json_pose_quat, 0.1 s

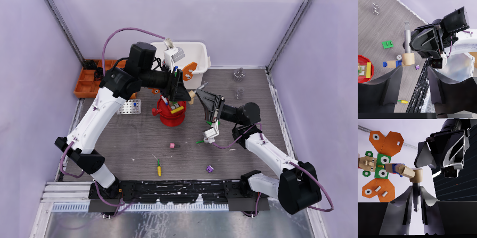R 272 -73 372, 22 95 21, -51 -8 85, 14. L 255 -21 400, 19 -89 -41, -82 -38 44, 48. Camera -171 7 968, 49 -1 -87, -1 -100 0
{"right": {"position": [0.272, -0.073, 0.372], "rotation": [0.278, -0.088, 0.620, 0.728], "gripper": 0.014}, "left": {"position": [0.255, -0.021, 0.400], "rotation": [0.435, 0.764, -0.350, 0.322], "gripper": 0.048}}

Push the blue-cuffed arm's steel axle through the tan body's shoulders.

{"right": {"gripper": 0.000}, "left": {"position": [0.268, -0.038, 0.386], "rotation": [0.426, 0.772, -0.345, 0.324]}}
